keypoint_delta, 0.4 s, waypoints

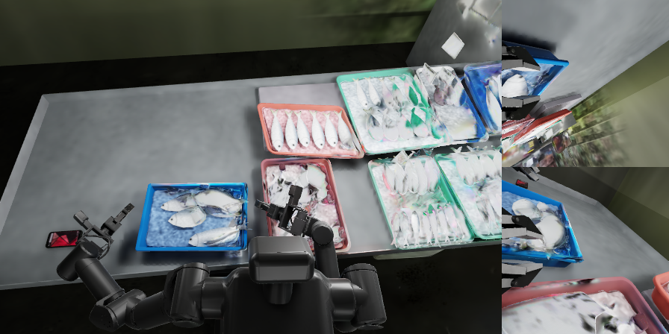R 20 1181 522, -65 50 57, 67 73 13, 37. L -534 1171 503, 47 22 86, 53 -84 -7, 36. Camera 1321, -2 86 51, 100 2 0

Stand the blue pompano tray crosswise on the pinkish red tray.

R456532511504522488498517472 L493552504489495506509496497
